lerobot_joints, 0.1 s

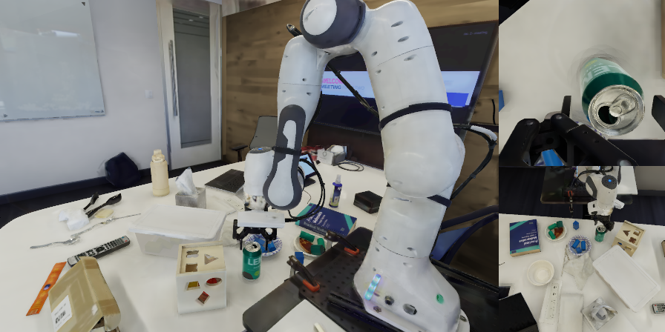R joints 6 26 1 -153 -25 179 71, 375 82 118, 0 1 -100, 65 76 1, 79. Camera -100 559 650, 69 -64 -34, -67 -74 4
{"j1.pos": 5.6, "j2.pos": 26.3, "j3.pos": 0.5, "j4.pos": -153.0, "j5.pos": -25.0, "j6.pos": 179.2, "j7.pos": 70.6, "grip.pos": 90}

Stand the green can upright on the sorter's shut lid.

{"j1.pos": 9.4, "j2.pos": 29.9, "j3.pos": -2.7, "j4.pos": -151.0, "j5.pos": -24.7, "j6.pos": 180.9, "j7.pos": 72.2, "grip.pos": 90}
